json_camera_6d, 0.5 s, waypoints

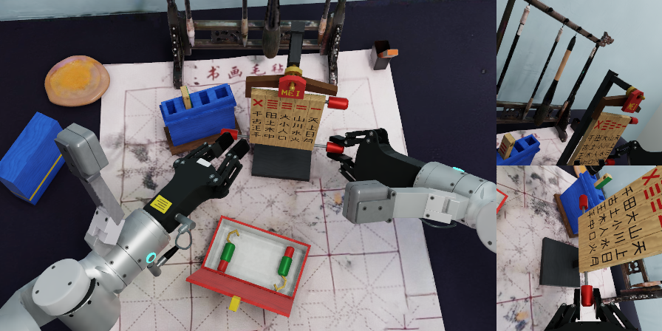R 125 -25 790, -66 -33 68, 10 -93 -35, 15. L -21 -25 719, 66 -67 34, 66 29 -69, 23. Camera 808, 0 -41 -91
{"right": {"position": [0.125, -0.025, 0.790], "rotation": [-0.747, 0.162, -0.645, 0.104, -0.930, -0.353], "gripper": 0.015}, "left": {"position": [-0.021, -0.025, 0.719], "rotation": [-0.366, -0.681, -0.634, 0.660, 0.291, -0.693], "gripper": 0.023}}

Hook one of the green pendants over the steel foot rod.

{"right": {"position": [0.125, -0.024, 0.790], "rotation": [-0.746, 0.162, -0.646, 0.104, -0.930, -0.352], "gripper": 0.000}, "left": {"position": [-0.020, -0.006, 0.719], "rotation": [-0.022, -0.472, -0.881, 0.485, 0.766, -0.422], "gripper": 0.024}}
